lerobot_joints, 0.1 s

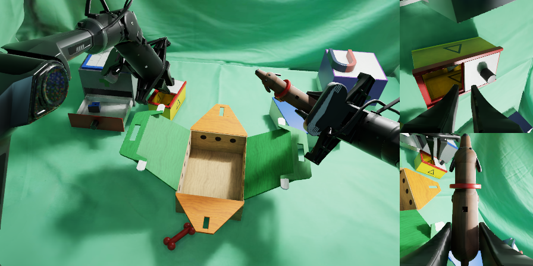R joints 10 83 -33 -43 -34 -18, 367 -142 191, 80 52 -31, 56 -45 70, 30. L joints -10 129 -111 -17 49 -76, 538 146 81, 38 -33 -86, 87 -19 46, 14. Camera -130 16 575, 72 5 -69, 10 -99 4
{"right_j1.pos": 10.0, "right_j2.pos": 82.9, "right_j3.pos": -33.1, "right_j4.pos": -42.5, "right_j5.pos": -34.0, "right_j6.pos": -17.9, "right_grip.pos": 30, "left_j1.pos": -10.4, "left_j2.pos": 128.7, "left_j3.pos": -110.6, "left_j4.pos": -17.0, "left_j5.pos": 49.3, "left_j6.pos": -75.9, "left_grip.pos": 14}

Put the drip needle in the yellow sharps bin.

{"right_j1.pos": 10.0, "right_j2.pos": 82.9, "right_j3.pos": -33.1, "right_j4.pos": -42.5, "right_j5.pos": -34.0, "right_j6.pos": -17.9, "right_grip.pos": 0, "left_j1.pos": -12.3, "left_j2.pos": 129.2, "left_j3.pos": -116.1, "left_j4.pos": -9.9, "left_j5.pos": 54.2, "left_j6.pos": -65.2, "left_grip.pos": 19}
